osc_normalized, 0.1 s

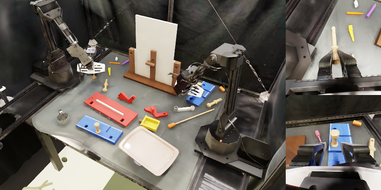R 258 -258 69, 85 -14 -50, -17 -99 0, 32. L 103 308 48, 53 31 -79, 51 -86 -1, 13. Camera -682 -461 855, 64 36 -68, 49 -87 0

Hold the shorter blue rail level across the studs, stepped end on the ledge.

[0.017, -0.001, -0.011, 0.000, 0.000, 0.000, -0.07, 0.000, 0.000, 0.000, 0.000, 0.000, 0.000, 1.00]
